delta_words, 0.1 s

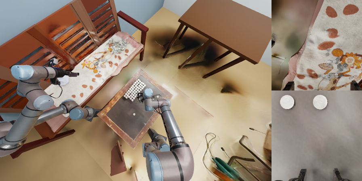R 105 960 150, -1 100 0, -63 0 -78, 45. L -554 637 331, 16 87 46, -94 -1 33, 88. Camera 989, 0 97 25, 100 0 0

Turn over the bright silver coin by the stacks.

R left 23 up 1 near 5 tipaway 4 tipleft 5
